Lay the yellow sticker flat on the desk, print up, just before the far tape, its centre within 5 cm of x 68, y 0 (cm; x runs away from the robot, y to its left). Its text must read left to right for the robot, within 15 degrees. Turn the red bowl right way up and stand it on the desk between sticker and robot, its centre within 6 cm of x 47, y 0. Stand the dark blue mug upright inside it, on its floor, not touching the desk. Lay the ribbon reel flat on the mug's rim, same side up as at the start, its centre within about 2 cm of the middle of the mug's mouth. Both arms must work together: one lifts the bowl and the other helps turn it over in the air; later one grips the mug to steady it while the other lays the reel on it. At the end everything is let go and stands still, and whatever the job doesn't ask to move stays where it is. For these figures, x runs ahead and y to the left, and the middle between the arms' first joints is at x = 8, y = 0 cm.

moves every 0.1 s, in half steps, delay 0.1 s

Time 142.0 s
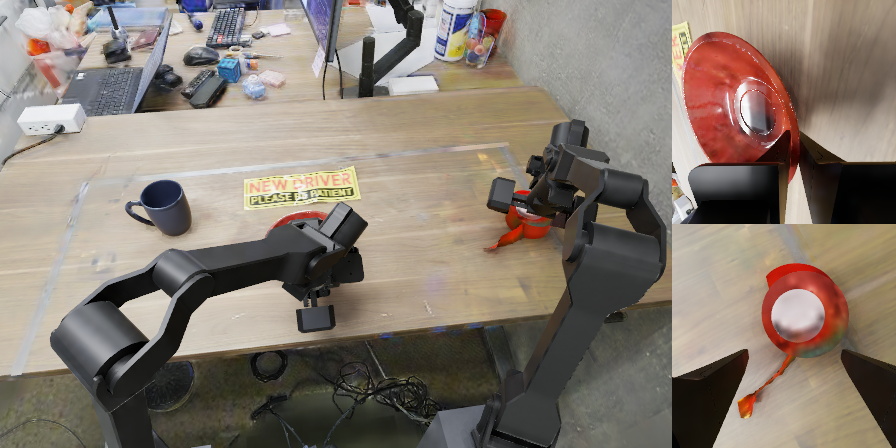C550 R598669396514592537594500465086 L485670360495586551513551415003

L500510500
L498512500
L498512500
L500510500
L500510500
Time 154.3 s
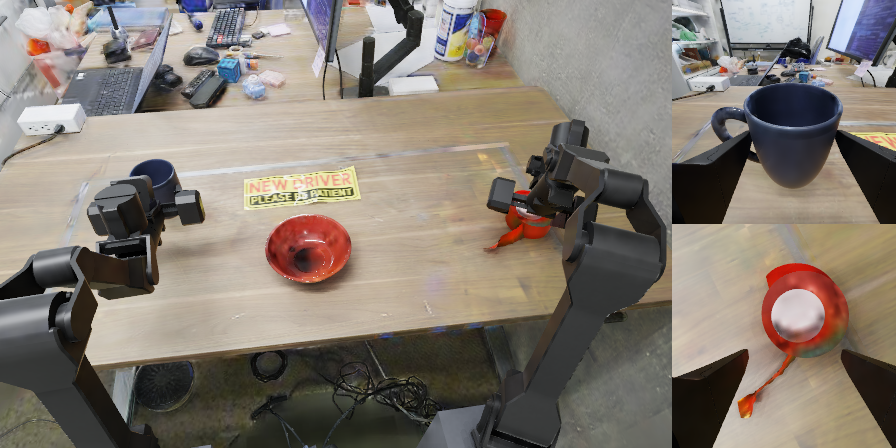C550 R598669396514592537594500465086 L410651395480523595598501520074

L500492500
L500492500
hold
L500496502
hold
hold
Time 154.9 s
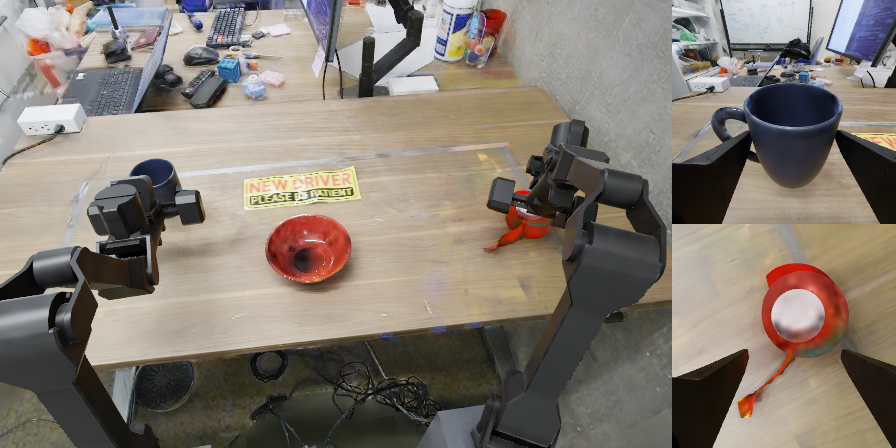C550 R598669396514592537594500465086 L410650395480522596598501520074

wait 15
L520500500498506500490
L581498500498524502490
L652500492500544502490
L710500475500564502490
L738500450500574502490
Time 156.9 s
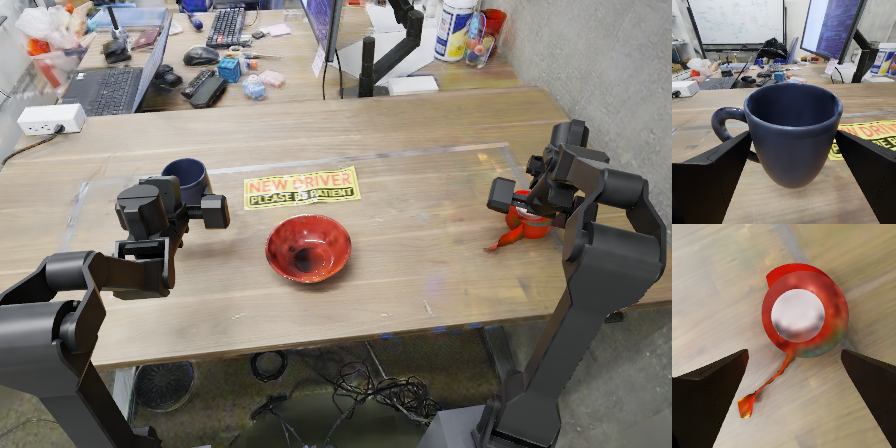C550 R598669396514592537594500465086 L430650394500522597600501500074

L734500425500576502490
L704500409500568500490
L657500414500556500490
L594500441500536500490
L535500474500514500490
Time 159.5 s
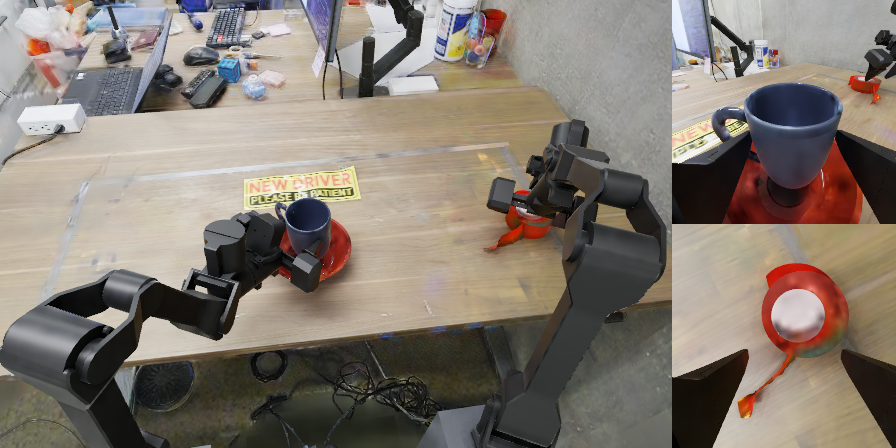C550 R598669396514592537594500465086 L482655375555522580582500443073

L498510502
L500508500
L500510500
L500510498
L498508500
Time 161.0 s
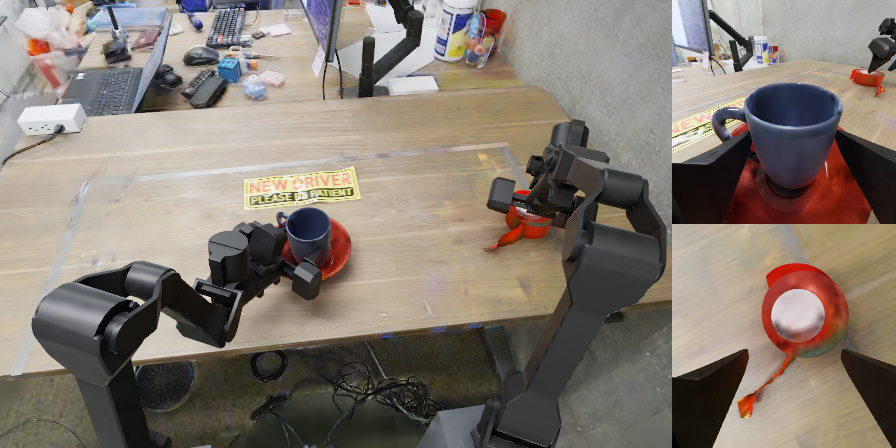C550 R598669396514592537594500465086 L482662375555522580582500443073

L500510500
L500510500
L500510500
L500510500
L500510500502500500490
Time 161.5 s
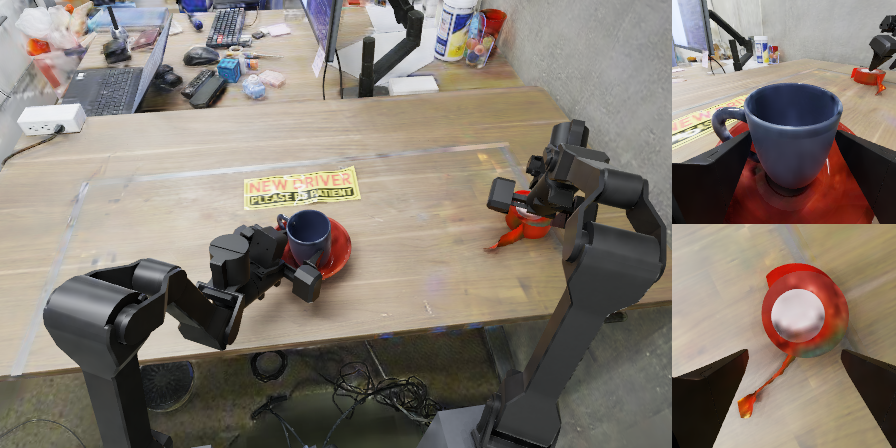C550 R598669396514592537594500465086 L482664375555521580582501443073

L500512500
L498514500
L498516500
L500500500500500500490
L500500500
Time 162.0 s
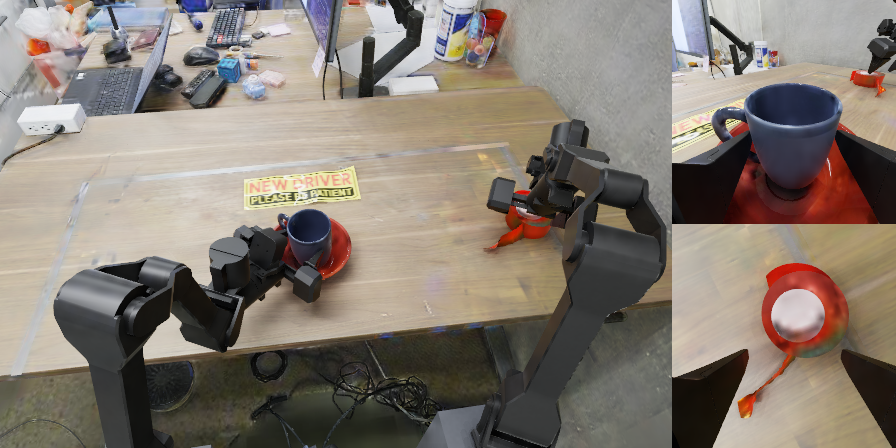C550 R598669396514592537594500465086 L482664376556518581582501443073

L498506500
L500506500
L498508500
L500506500
R504510500 L500506498
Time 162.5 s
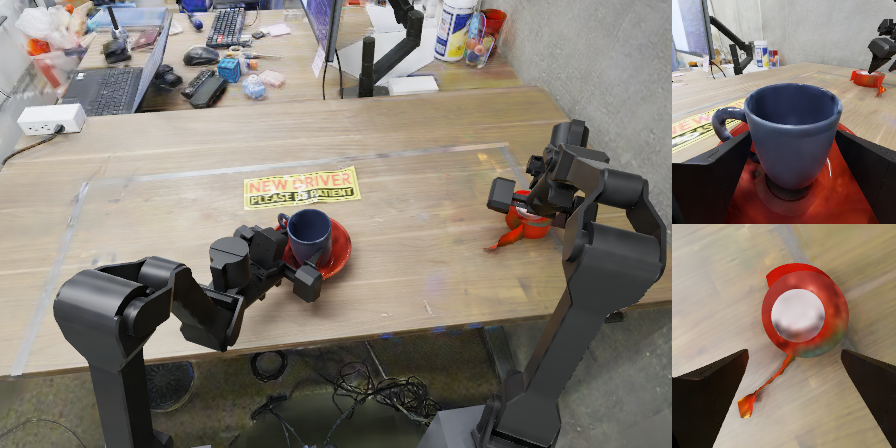C550 R598669396514592537594500465086 L482664376556519581582501443073

R508516503
R506514501
R504512500 L498504500
R506514501500502500500
R504514502
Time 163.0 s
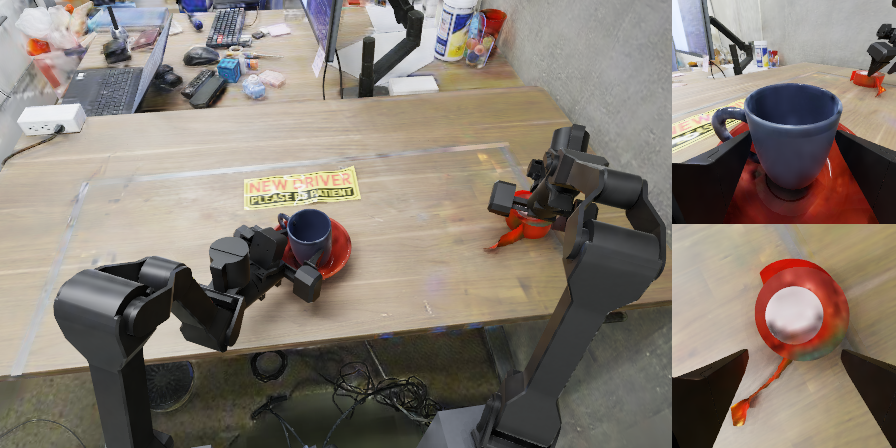C550 R599671396514592537593500464086 L482664376556519581582501443073

R506514503
R508512503
R506516501
R504510500500502500500
R504506502
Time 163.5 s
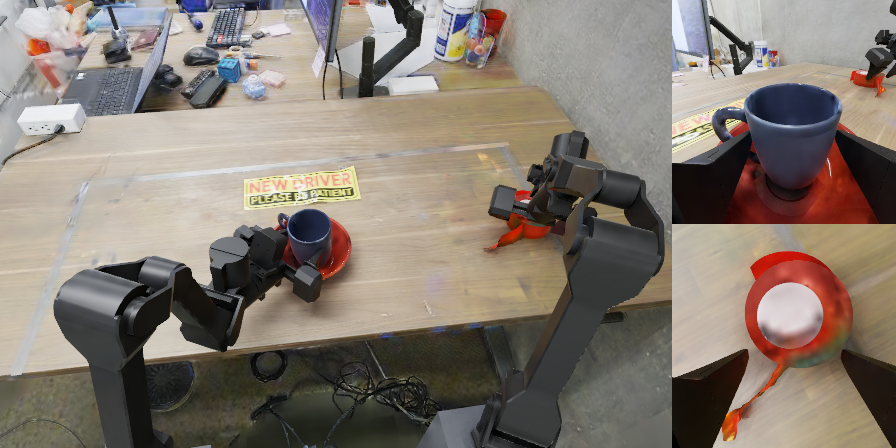C550 R601675396514592537593500464086 L482664376556519581582501443073

R504508502
R503508504
R505506505
R503504506
R503502508
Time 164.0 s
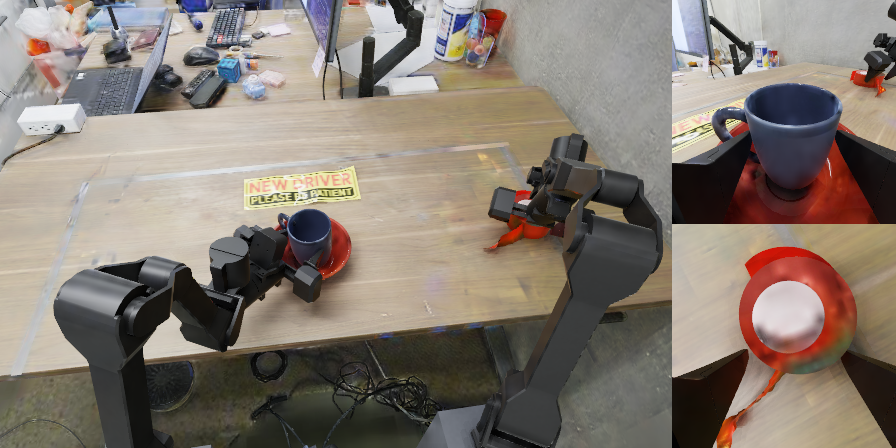C550 R601677397514592537593500463086 L482664376556519581582501443073

R503500510
R503500506
R503500508
R505498509
R503498510
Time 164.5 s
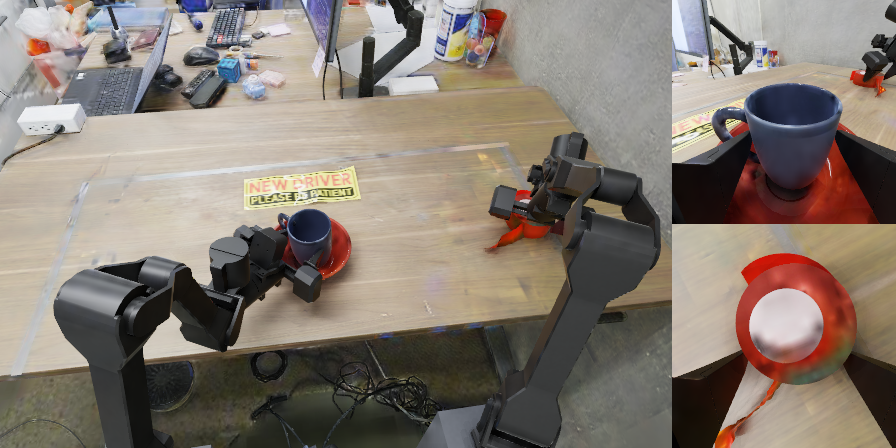C550 R602677399515592537593500463086 L482664376556519581582501443073

R503498508
R503498508
R501500506
hold
hold
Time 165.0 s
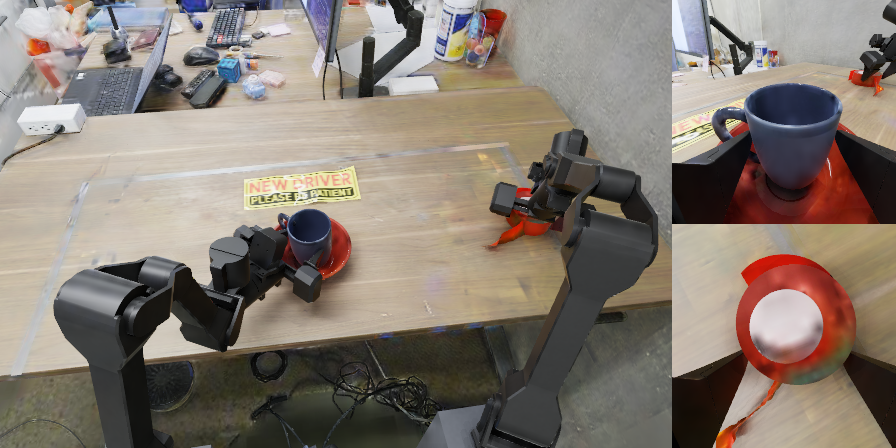C550 R603677400515592537593500463086 L482664376556519581582501443073

R500498500500500500494 L500504498
R500498500500500500494
R502500500500500500489
R500498502500500500489
R500500500500500500489
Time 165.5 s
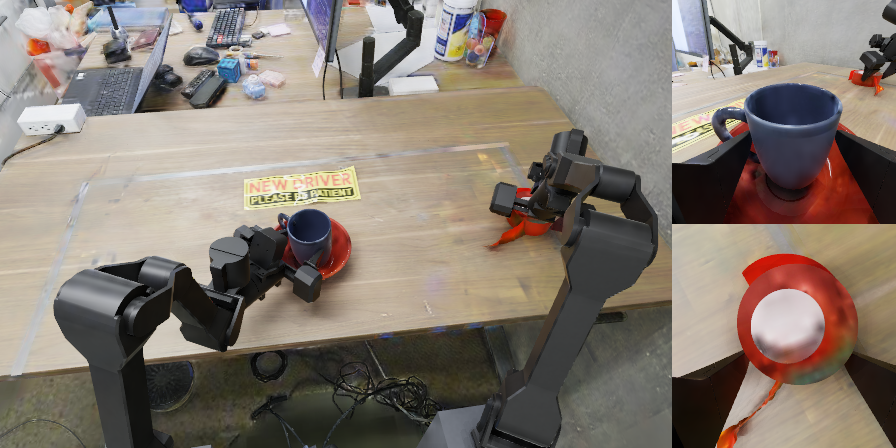C550 R603677400514592537593500463082 L482664376556519581582501443073

R498502500500500500489
R500500498500500500494
R498500500500500500494
R500500500500500500494
R502498500500500500504
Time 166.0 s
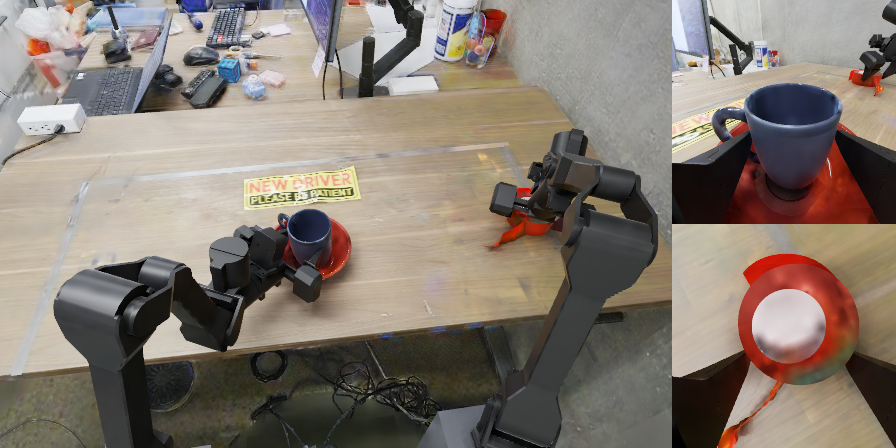C550 R603677400514592537593500463081 L482664376556519581582501443073

hold
hold
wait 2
R500482498
R498464496
R490440479
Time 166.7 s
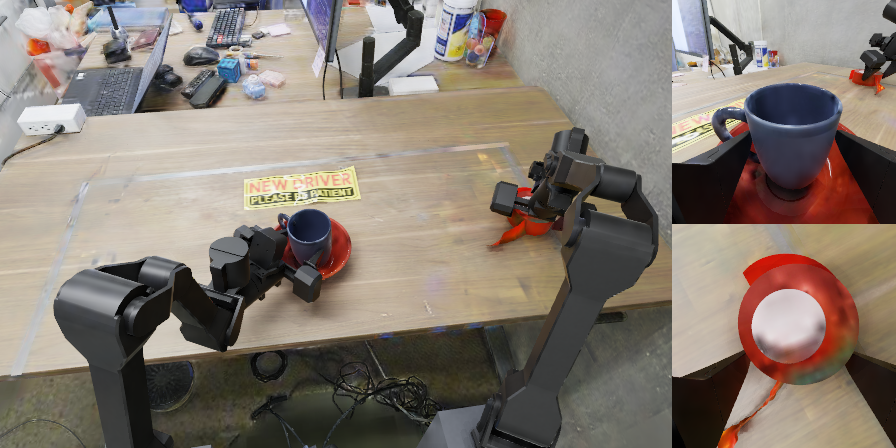C550 R603675400514592536593500463081 L482664376556519581582501443073

R484426464
R483420456
R483420456
R489452475
R497482492
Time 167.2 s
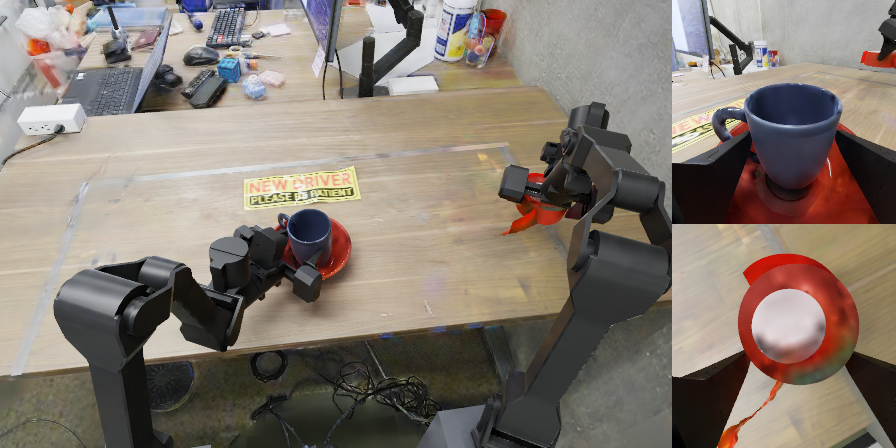C550 R600657392514592537593500463081 L482664376556519581582501443073

hold
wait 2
R485500506498494500500
R445496520496476500500
R387488535496448500500
R334482541496424500500
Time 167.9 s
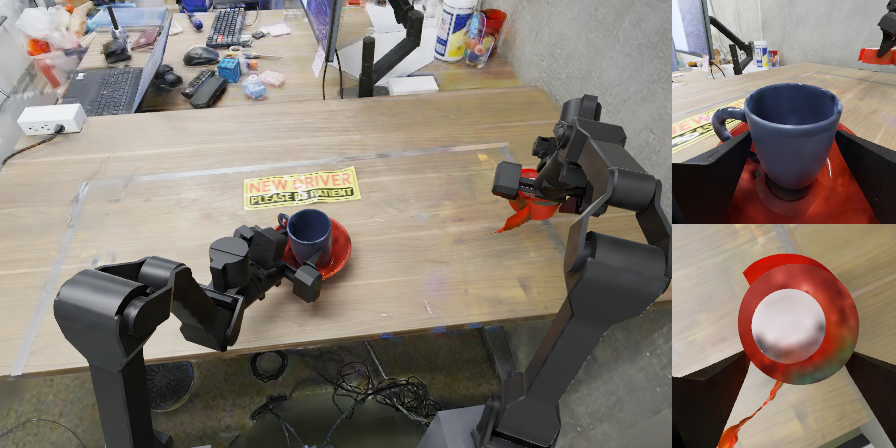C550 R593656394511592536596499473081 L482664376556519581582501443073

R293478532496406498500
R263474512496394498500
R248472484498386498500
R248472454500386498500
R263470427502390500500
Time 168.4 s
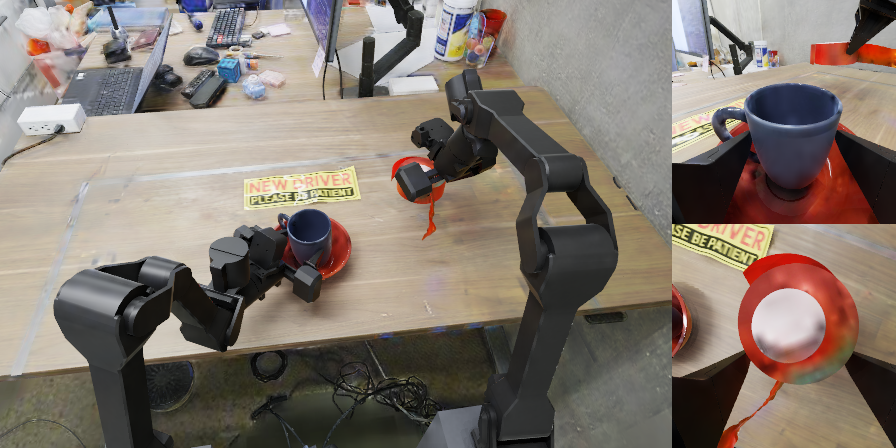C550 R537650398480594529582500557081 L482664376556519581582501443073

R291470413504400502500
R332476409504414502500
R376480421502436502500
R430490447500462502500
R474494479502486502500
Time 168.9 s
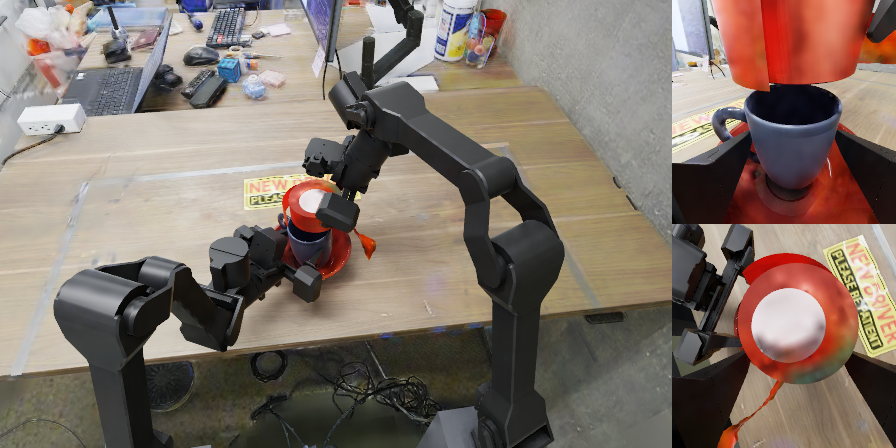C550 R493644378463592508523501597081 L482664376556519581582501443073

R496500498
hold
hold
hold
R498502498
R500506500
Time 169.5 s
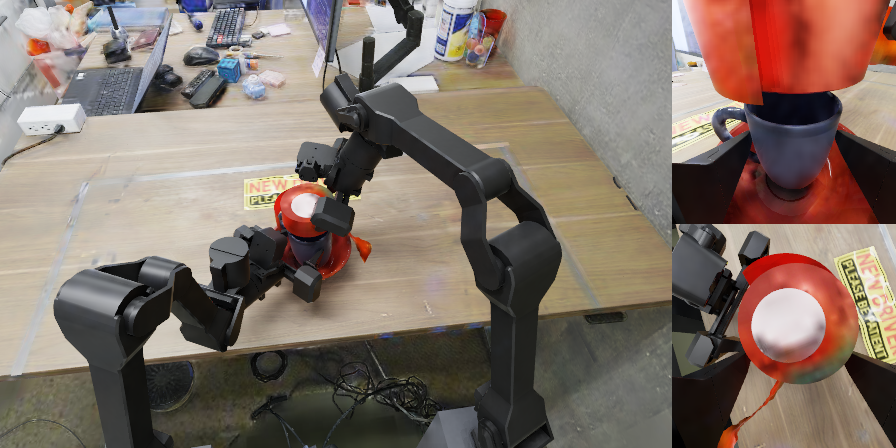C550 R491644377462592507519501598081 L482664376556519581582501443073

R500510500
R500510500
R500510500
R500508500
R500510500
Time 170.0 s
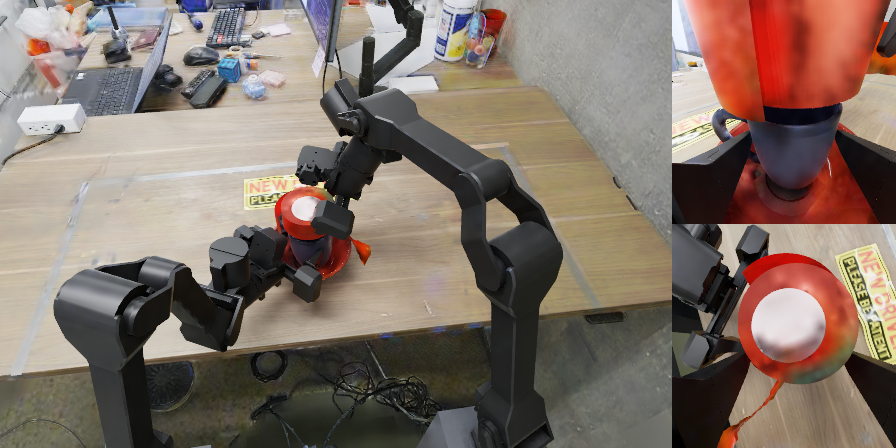C550 R491646377462592507519500598081 L482664376556519581582501443073

R500508500
R500508500
R500510500
R500510500
R500508500
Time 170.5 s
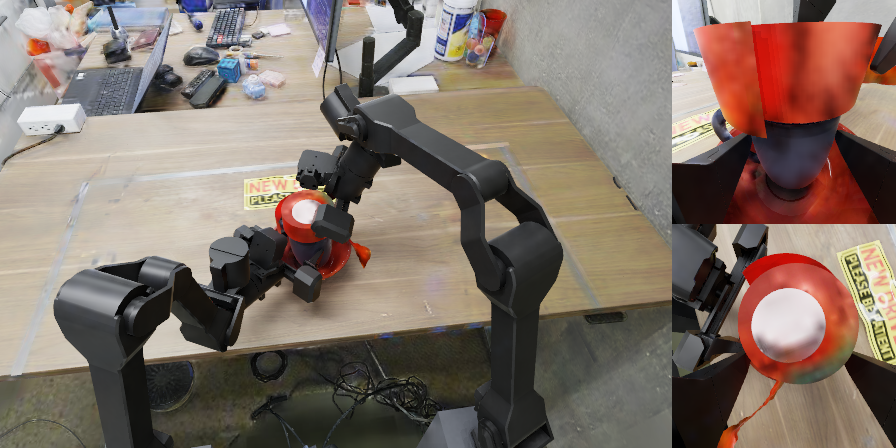C550 R491648377462592507519501598081 L482664376556519581582501443073

R500510500
R500508500
R500508500
R500510500
R500500500
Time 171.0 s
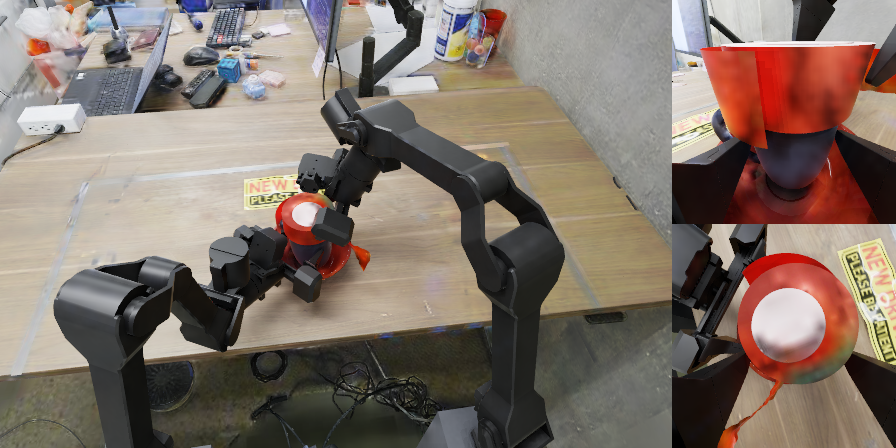C550 R491650377461592508519500598081 L482664376556519581582501443073

R500500500
hold
hold
hold
R500502500500500500514
R498502500502500500506
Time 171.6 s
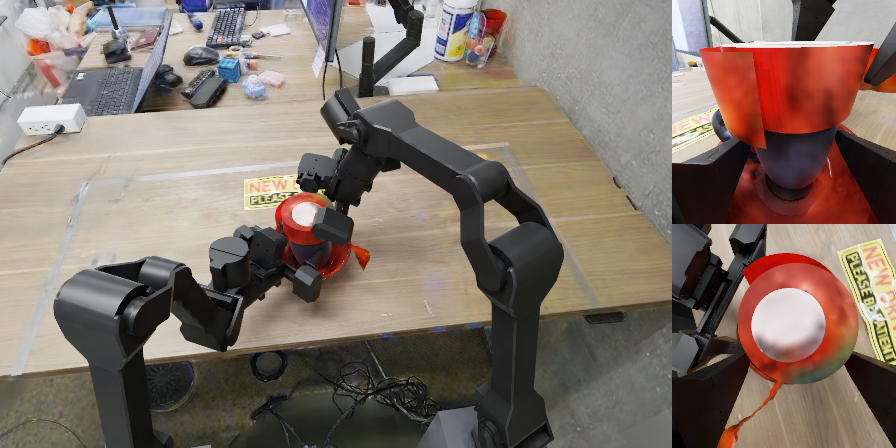C550 R491650377461592508519500598082 L482664376556519581582501443073

R500502500
hold
hold
hold
hold
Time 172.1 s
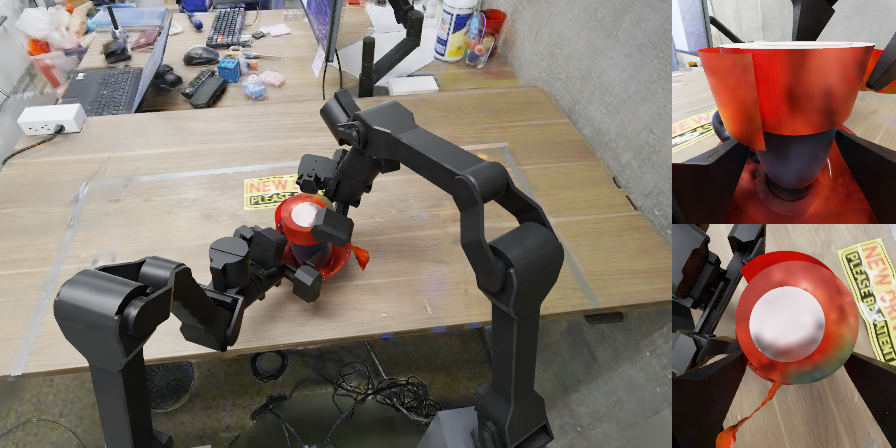C550 R491650377462592508519500598086 L482664376556519581582501443073

hold
R510494497
R521490494
R519492496
R531464494
R548436490
R562412489
